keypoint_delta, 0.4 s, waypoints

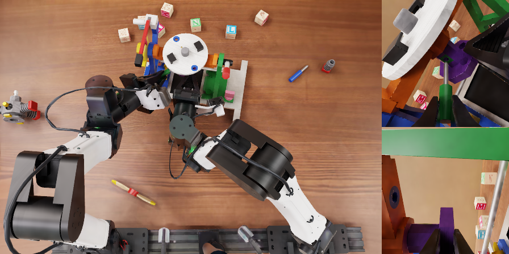R -7 770 384, 16 -3 99, 0 100 3, 12. L -84 743 368, 68 25 69, 34 73 -60, 11. Camera 886, -1 95 30, 100 1 0

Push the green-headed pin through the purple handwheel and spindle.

R500499500500515500500491499 L504500503499490507506506493
